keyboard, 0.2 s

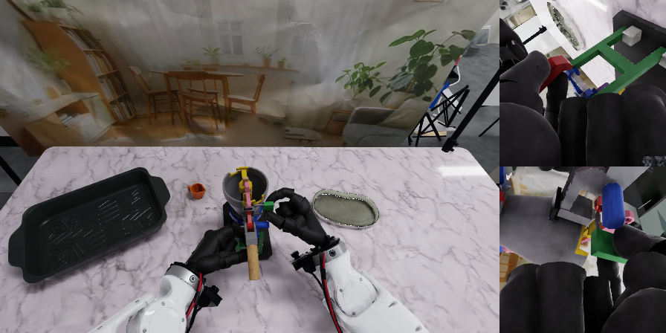R 42 478 328, -87 -49 -8, 9 1 -100, 8, tips -10 -139 182, 3 -155 187, -24 -135 99, -2 -129 88, 10 -129 84. L 6 566 282, 99 2 10, -10 32 94, 8, tips -6 148 192, 3 155 180, -23 135 90, -9 132 79, 7 126 76. Camera 705, 0 73 68, 100 -1 0

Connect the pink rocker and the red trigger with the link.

R> f1 x8 L> x8
